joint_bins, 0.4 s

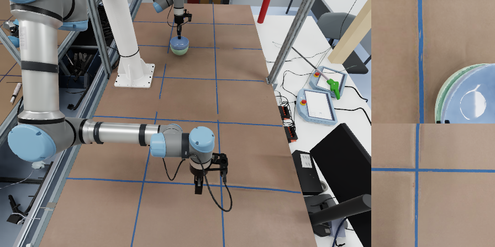R joints 89 -93 93 -87 130 2, 473 -843 180, 0 -10 -99, 0 -99 10, 88. L joints -32 -82 -119 -122 -115 -71, 302 372 98, -1 -16 -99, -1 -99 16, 7. Camera 440 -1117 990, -4 58 -82, 100 6 -1

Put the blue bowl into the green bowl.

128 128 128 128 128 128 255 127 129 127 129 127 129 91
